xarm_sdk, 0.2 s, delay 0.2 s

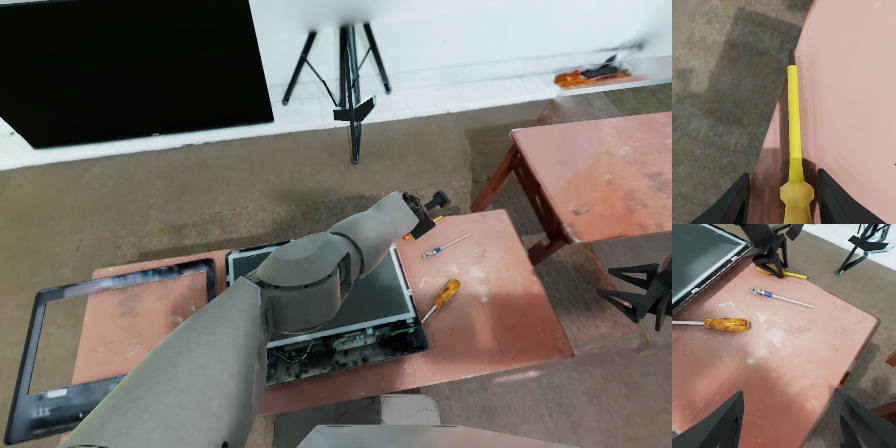R 374 -486 253, 56 58 -59, 72 -69 0, 55. L 637 -195 14, 25 -44 -86, -88 -47 -2, 41. Base. Camera 162 62 898, 47 0 -88, 0 -100 0
right.set_servo_cartesian([374.2, -486.3, 253.4, 179.8, -53.9, 46.6])
right.set_gripper_position(518)
left.set_servo_cartesian([636.7, -194.6, 13.7, -178.8, -30.7, -62.6])
left.set_gripper_position(385)
base.move(0.0, 0.0, 0.0)

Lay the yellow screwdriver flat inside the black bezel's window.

right.set_servo_cartesian([374.3, -486.2, 253.5, 179.7, -54.0, 46.7])
right.set_gripper_position(523)
left.set_servo_cartesian([635.6, -194.4, 14.9, -179.5, -30.8, -62.3])
left.set_gripper_position(0)
